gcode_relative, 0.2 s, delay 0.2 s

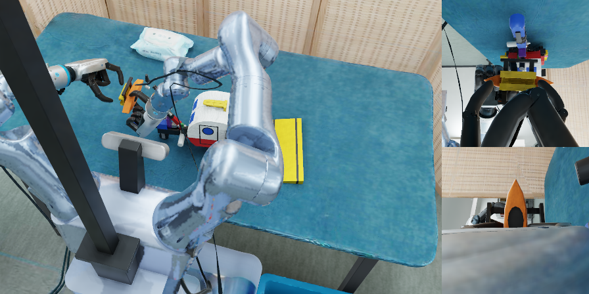R 368 160 176, 69 73 2, 6 -2 -100, 27, tips -7 98 113, -25 119 141, -25 80 84, -39 82 69, -57 80 62. L 373 214 187, -1 -86 -52, 100 -2 1, 60, tips 32 85 126, 56 134 144, 46 80 85, 53 84 62, 67 80 48. Camera -353 -277 1058, 57 15 -80, 27 -96 1

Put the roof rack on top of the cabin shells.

T1 G91 G1 X11.2 Y-15.6 Z15.7 A-4.9 B-4.9 C4.9 S0.0
T2 G91 G1 X0.0 Y0.0 Z0.0 A0.0 B0.0 C0.0 S68.5
